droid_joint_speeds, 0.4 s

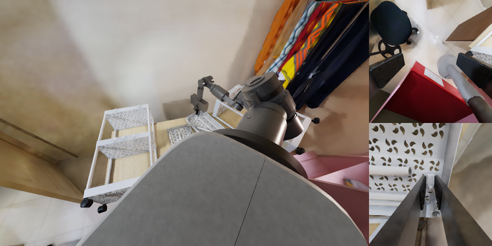R joints 131 -37 -111 -51 53 92 -97, 412 -748 32, -1 0 -100, 97 -22 -1, 13. L joints -126 -85 108 -112 -23 140 -31, 489 420 280, 5 -1 -100, 1 -100 1, 94. Torso joints 400. Base. Head -53 52. Camera 36 -49 843, 39 -51 -77, -80 -60 0

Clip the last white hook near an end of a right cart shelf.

[0.02, 0.02, 0.00, 0.07, 0.01, -0.02, -0.06, 0.87, 0.00, 0.00, 0.00, 0.00, 0.00, 0.00, 0.00, 0.00, 0.000, 0.000, 0.000, 0.000, 0.00, 0.00]
